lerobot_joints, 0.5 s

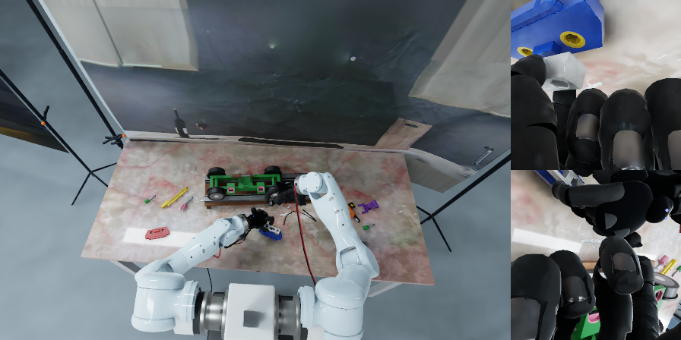R joints -52 -62 58 -81 -14 6 68, 433 -55 198, -63 70 -34, -64 -22 74, 30, tips -33 -122 202, -8 -161 190, -7 -127 125, 12 -123 117, 18 -112 91. L joints 71 -65 -36 -84 54 -7 -7, 388 -65 41, -26 -66 -70, 93 -37 1, 17, tips -4 132 208, 10 147 194, 4 121 123, 13 120 110, 28 119 94. Camera -91 -23 1274, 54 3 -84, 5 -100 0
{"right_j1.pos": -52.3, "right_j2.pos": -61.5, "right_j3.pos": 57.6, "right_j4.pos": -80.8, "right_j5.pos": -14.4, "right_j6.pos": 6.4, "right_j7.pos": 68.0, "right_grip.pos": 32, "right_thumb_x.pos": -32.6, "right_thumb_y.pos": -121.5, "right_thumb_z.pos": 201.6, "right_index_x.pos": -7.7, "right_index_y.pos": -161.0, "right_index_z.pos": 190.3, "right_middle_x.pos": -6.5, "right_middle_y.pos": -127.1, "right_middle_z.pos": 124.5, "right_ring_x.pos": 12.3, "right_ring_y.pos": -123.0, "right_ring_z.pos": 116.7, "right_little_x.pos": 18.3, "right_little_y.pos": -112.1, "right_little_z.pos": 91.2, "left_j1.pos": 70.8, "left_j2.pos": -64.9, "left_j3.pos": -36.5, "left_j4.pos": -84.0, "left_j5.pos": 54.0, "left_j6.pos": -7.3, "left_j7.pos": -6.9, "left_grip.pos": 19, "left_thumb_x.pos": -3.6, "left_thumb_y.pos": 132.5, "left_thumb_z.pos": 207.8, "left_index_x.pos": 10.3, "left_index_y.pos": 147.3, "left_index_z.pos": 194.4, "left_middle_x.pos": 4.2, "left_middle_y.pos": 120.8, "left_middle_z.pos": 123.3, "left_ring_x.pos": 12.6, "left_ring_y.pos": 119.8, "left_ring_z.pos": 109.9, "left_little_x.pos": 28.5, "left_little_y.pos": 118.7, "left_little_z.pos": 94.2}

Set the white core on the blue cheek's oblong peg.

{"right_j1.pos": -52.3, "right_j2.pos": -61.5, "right_j3.pos": 57.6, "right_j4.pos": -80.8, "right_j5.pos": -14.4, "right_j6.pos": 6.4, "right_j7.pos": 68.0, "right_grip.pos": 35, "right_thumb_x.pos": -31.8, "right_thumb_y.pos": -122.2, "right_thumb_z.pos": 201.6, "right_index_x.pos": -7.0, "right_index_y.pos": -160.2, "right_index_z.pos": 189.8, "right_middle_x.pos": -6.6, "right_middle_y.pos": -127.1, "right_middle_z.pos": 124.5, "right_ring_x.pos": 12.3, "right_ring_y.pos": -123.0, "right_ring_z.pos": 116.7, "right_little_x.pos": 18.3, "right_little_y.pos": -112.1, "right_little_z.pos": 91.2, "left_j1.pos": 70.7, "left_j2.pos": -65.1, "left_j3.pos": -36.2, "left_j4.pos": -83.1, "left_j5.pos": 54.2, "left_j6.pos": -7.7, "left_j7.pos": -6.4, "left_grip.pos": 0, "left_thumb_x.pos": -3.7, "left_thumb_y.pos": 132.4, "left_thumb_z.pos": 207.9, "left_index_x.pos": 10.2, "left_index_y.pos": 147.4, "left_index_z.pos": 194.5, "left_middle_x.pos": 4.2, "left_middle_y.pos": 120.8, "left_middle_z.pos": 123.3, "left_ring_x.pos": 12.6, "left_ring_y.pos": 119.8, "left_ring_z.pos": 109.9, "left_little_x.pos": 28.4, "left_little_y.pos": 118.7, "left_little_z.pos": 94.2}
